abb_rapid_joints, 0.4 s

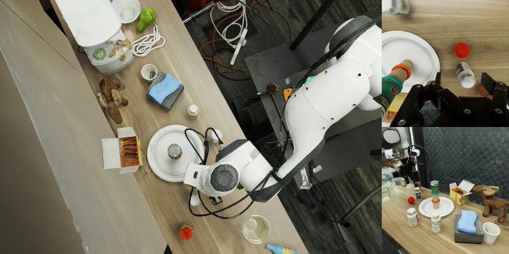R joints 10 9 8 -124 -3 140 12, 558 182 138, 12 3 -99, -14 99 2, 72. Camera 592 142 1321, -4 -14 -99, -95 32 0
MoveAbsJ [10.2,9.0,8.0,-124.2,-3.2,140.1,11.6], vmax, fine, tool0;
g_MoveTo 71.7;

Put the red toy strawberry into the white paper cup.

MoveAbsJ [12.2,7.3,8.0,-132.4,-7.9,151.1,17.1], vmax, fine, tool0;
g_MoveTo 72.2;
